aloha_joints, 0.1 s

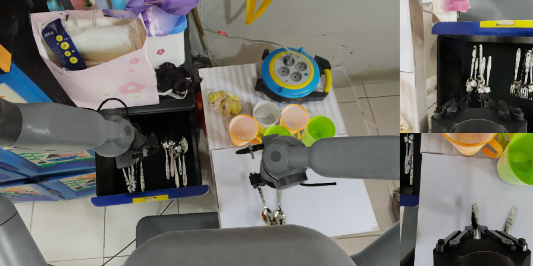R joints 63 40 -122 131 156 -19 46, 284 -207 40, 2 2 -100, 16 -99 -2, 12. L joints 117 74 -48 -113 1 -2 10, 421 104 39, 17 -25 -95, -9 96 -26, 19. Camera 102 -17 976, 36 -2 -93, -6 -100 0
[2.033, 1.285, -0.839, -1.978, 0.024, -0.035, 0.169, 0.21, 1.099, 0.693, -2.126, 2.283, 2.726, -0.337, 0.809, 0.13]

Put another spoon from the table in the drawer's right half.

[2.033, 1.285, -0.839, -1.978, 0.024, -0.035, 0.169, 0.23, 1.158, 0.656, -2.131, 2.313, 2.730, -0.363, 0.820, 0.00]
